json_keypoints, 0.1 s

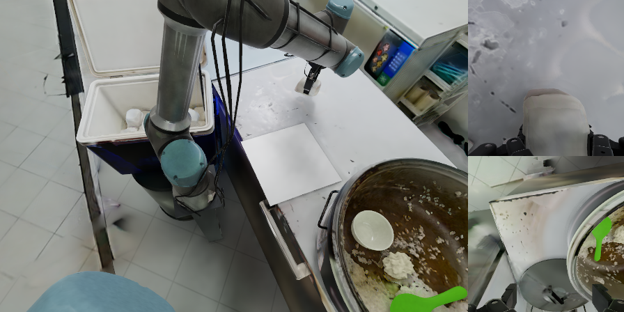R 378 -370 684, 48 -2 -88, 1 100 -2, 88. L 524 596 336, 0 0 -100, 67 74 0, 59. Camera 62 2 1009, 12 47 -88, 97 -24 0
{"right": {"points": [320.0, -367.4, 789.1, 377.2, -423.4, 684.8, 377.8, -315.9, 682.8]}, "left": {"points": [523.8, 596.1, 456.3, 550.1, 625.2, 336.2, 497.2, 566.4, 336.4]}}

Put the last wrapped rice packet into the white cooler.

{"left": {"points": [510.6, 605.6, 460.4, 522.7, 620.6, 340.4, 498.4, 590.0, 340.5]}}
